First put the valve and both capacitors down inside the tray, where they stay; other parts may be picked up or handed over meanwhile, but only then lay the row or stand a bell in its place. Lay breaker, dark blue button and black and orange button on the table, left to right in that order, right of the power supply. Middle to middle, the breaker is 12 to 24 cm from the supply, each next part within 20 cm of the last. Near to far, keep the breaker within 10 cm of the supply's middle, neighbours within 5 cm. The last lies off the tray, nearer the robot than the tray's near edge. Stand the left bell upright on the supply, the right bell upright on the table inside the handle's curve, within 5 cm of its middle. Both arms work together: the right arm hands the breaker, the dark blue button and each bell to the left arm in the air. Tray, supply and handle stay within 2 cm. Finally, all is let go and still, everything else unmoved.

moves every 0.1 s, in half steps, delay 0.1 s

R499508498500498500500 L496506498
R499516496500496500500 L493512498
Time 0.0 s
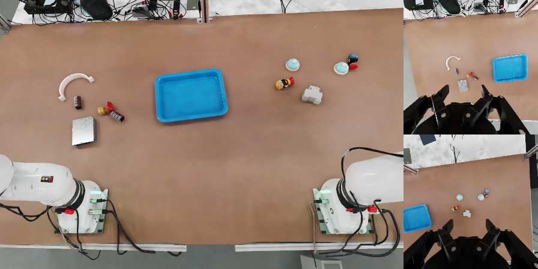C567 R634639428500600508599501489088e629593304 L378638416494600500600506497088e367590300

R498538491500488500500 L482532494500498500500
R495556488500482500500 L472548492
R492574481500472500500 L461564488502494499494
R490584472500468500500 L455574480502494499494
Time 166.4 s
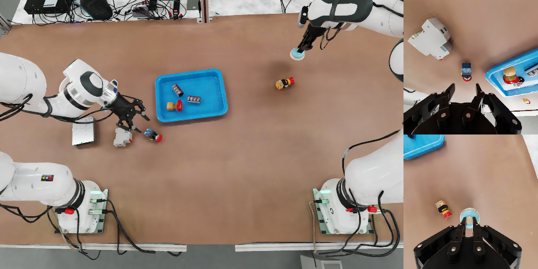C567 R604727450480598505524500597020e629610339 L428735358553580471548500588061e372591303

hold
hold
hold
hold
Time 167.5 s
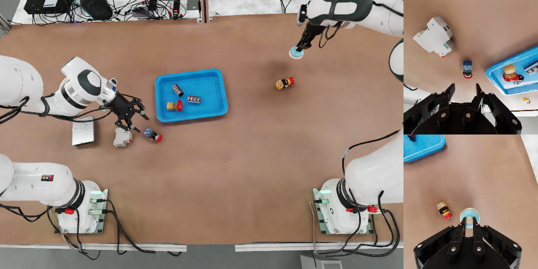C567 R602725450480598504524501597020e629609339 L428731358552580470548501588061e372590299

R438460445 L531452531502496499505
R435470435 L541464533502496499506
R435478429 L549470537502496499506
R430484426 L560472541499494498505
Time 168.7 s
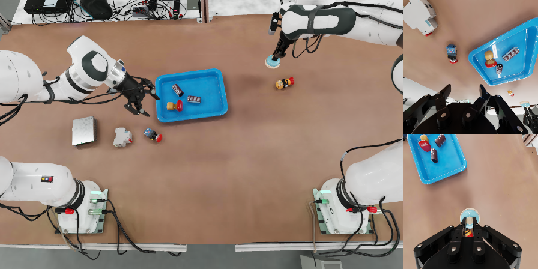C567 R571719432479598502524503597020e621602328 L444716370554581477540500592084e374590296

R455492452 L580516561497492497500
R452490449507502499490 L585516562497492497500
R449490449506502501490 L588516565497490497500
R440492441 L599514571500490497500
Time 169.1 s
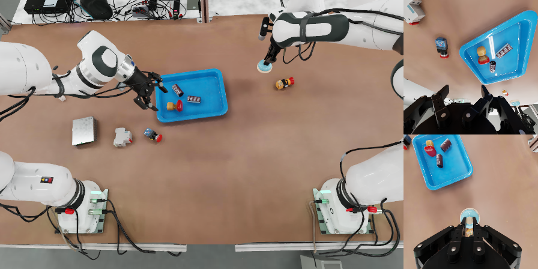C567 R561718426479598502524503597020e618601326 L453715377555581479535500594088e375591303

R455492452 L583514558500492497500
R450492450 L584516557497492497500
R449492449506500498490 L586518556497492497500
R440492444506502498490 L593518561497490497500
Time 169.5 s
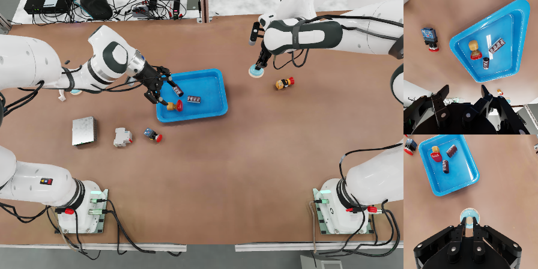C567 R551718420479598502524503597020e616601324 L462714383556581482531500595088e376593309

R454494455506502498490 L579520551499492496500
R452494455507502499490 L579522548499494496500
R450494453506500501490 L577524545499494496500
R439494449 L582524548497492497500
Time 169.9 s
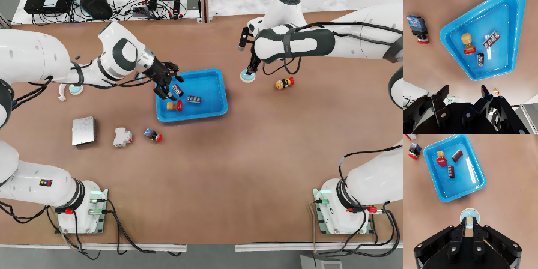C567 R541718414480598502524503597020e614600322 L470714387556581484528500596088e378596315

R456494456 L570522540497494497500
R450494459507502499490 L568524537499494496500
R445496460507502499490 L566526536499496496500
R433498454 L568526534499494496500
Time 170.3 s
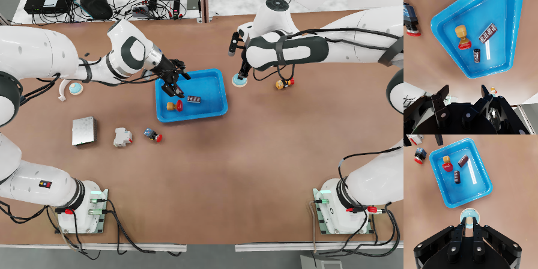C567 R532717408480598503524502597020e612600321 L477714391557581485526500597088e380598319

R448498463 L558526529
R442500465 L556526529
R437502469 L553528529
R433502473 L552526527
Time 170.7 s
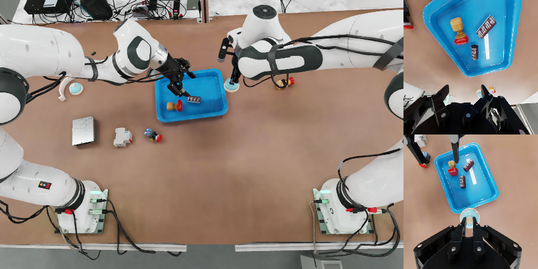C567 R523717401481598504524501597020e609600320 L482714392557581485525500597088e382599322

R419506471 L547526526
R419508474 L543528524
R429510481 L538528523
R437510487 L532526523
